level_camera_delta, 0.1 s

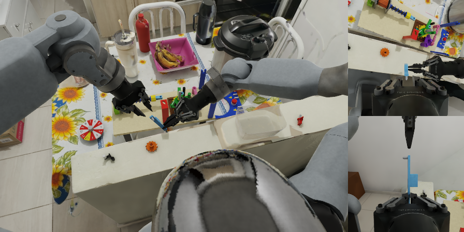R -33 673 378, -81 35 -46, -46 9 88, 5. L -79 565 366, 35 93 11, 81 -37 46, 24. Camera 1019, 0 85 53, 100 0 0

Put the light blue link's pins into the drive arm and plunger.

R500500500500500500495 L500503500500500500499
